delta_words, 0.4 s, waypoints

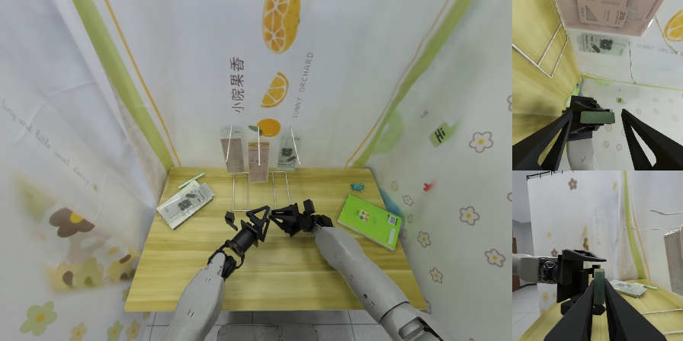R 58 654 312, -90 -44 1, -4 11 99, 15. L 37 655 310, 64 6 76, -3 -99 10, 75. Base. Head 0 53. Camera 828, 0 79 61, 100 0 0

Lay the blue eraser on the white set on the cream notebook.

R right 0 close 15 L right 1 down 1 away 1 tipaway 0 close 40 B500500500
